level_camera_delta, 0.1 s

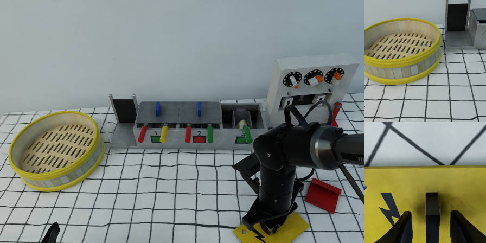R 158 546 241, 9 98 -15, 83 1 55, 29. L -273 399 170, 1 27 96, 100 2 -2, 100. Camera 564, -4 70 71, 100 5 0

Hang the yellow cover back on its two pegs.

R500500500500500500471 L500500500
